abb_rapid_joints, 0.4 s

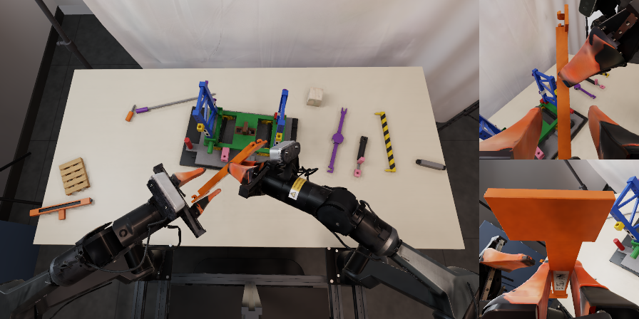R joints 54 63 -59 29 19 18, 194 23 389, 45 84 -29, 51 -51 -69, 20. L joints -52 45 -52 14 33 -6, 157 85 390, 60 -73 -32, -80 -58 -17, 43. Camera 2 -3 980, 33 3 -94, 2 -100 -3
T_ROB_R: MoveAbsJ [54.1,63.3,-58.6,28.7,18.6,18.3], vmax, fine, tool0;
T_ROB_R: g_MoveTo 19.8;
T_ROB_L: MoveAbsJ [-51.6,44.6,-51.7,13.8,33.1,-5.6], vmax, fine, tool0;
T_ROB_L: g_MoveTo 43.4;

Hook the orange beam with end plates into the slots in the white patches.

T_ROB_R: MoveAbsJ [54.5,62.7,-58.5,28.0,18.2,18.6], vmax, fine, tool0;
T_ROB_R: g_MoveTo 0.0;
T_ROB_L: g_MoveTo 44.4;
